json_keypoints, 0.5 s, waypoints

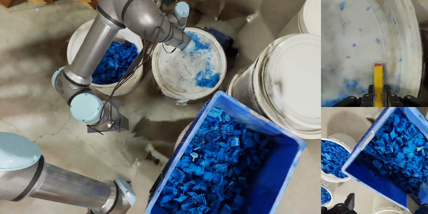R 374 -277 930, 49 1 -87, -3 100 0, 87. L 448 750 325, 0 9 -100, -63 77 7, 21. Camera 283 71 1434, 2 19 -98, 100 -8 0
{"right": {"points": [315.5, -278.9, 1034.6, 375.9, -330.8, 930.0, 372.4, -223.5, 929.9]}, "left": {"points": [447.4, 739.6, 444.6, 434.7, 766.0, 326.4, 460.8, 734.0, 323.6]}}

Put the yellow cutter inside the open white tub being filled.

{"left": {"points": [434.1, 735.5, 482.5, 427.8, 753.1, 363.6, 440.1, 737.4, 362.3]}}
